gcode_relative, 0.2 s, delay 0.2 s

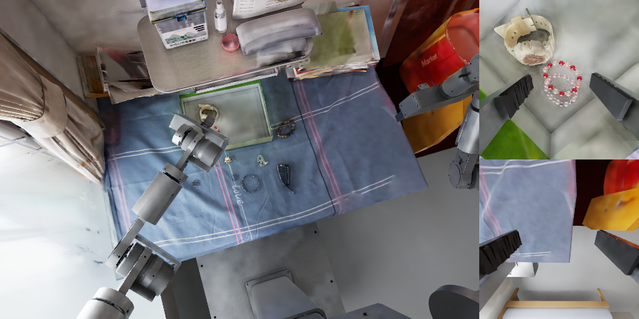R 415 -528 201, 0 -1 -100, 3 -100 1, 96. L 568 64 44, 24 -24 -94, -71 -71 0, 74. Camera 225 65 1198, 19 -6 -98, -27 -96 0

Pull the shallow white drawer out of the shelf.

T2 G91 G1 X-0.7 Y-0.2 Z-0.8 A0.0 B0.0 C0.0 S71.6
